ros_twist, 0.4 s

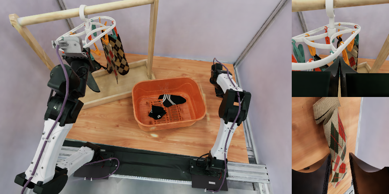R 437 -449 48, 12 -66 -74, -7 -75 66, 33. L 311 282 497, 99 7 15, 7 -100 -1, 0. Camera -118 36 944, 49 2 -87, 8 -100 2

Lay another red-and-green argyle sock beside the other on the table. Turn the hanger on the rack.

right_twist: {linear: {x: -0.022, y: 0.052, z: 0.113}, angular: {x: 0.22, y: -0.23, z: 0.16}}
right_gripper: {position: 0.034}
left_twist: {linear: {x: -0.002, y: 0.000, z: 0.001}, angular: {x: 0.00, y: -0.01, z: 0.00}}
left_gripper: {position: 0.000}
